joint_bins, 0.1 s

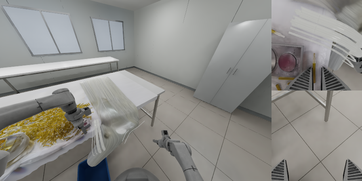R joints -67 1 1 -102 0 -54 0, 444 -223 -203, 50 1 -87, -1 -100 -2, 119. L joints 14 78 50 -111 -24 77 -52, 410 433 15, -1 0 -100, -65 -76 1, 18. Base. Camera 57 24 644, 84 -1 -54, 0 -100 1

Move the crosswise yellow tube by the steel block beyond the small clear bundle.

128 128 128 128 128 128 128 253 129 128 126 128 127 128 130 27 128 128 128
